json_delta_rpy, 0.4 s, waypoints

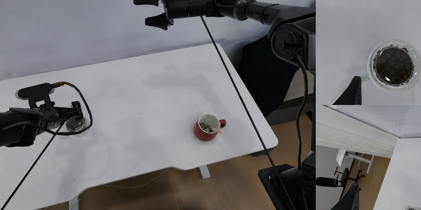R 538 -48 376, 32 93 -18, 33 -29 -90, 99. L 356 269 197, 57 4 -82, 8 -100 1, 99. Camera 26 41 704, 49 -13 -86, -25 -97 0

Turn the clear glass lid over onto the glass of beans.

{"done": true}
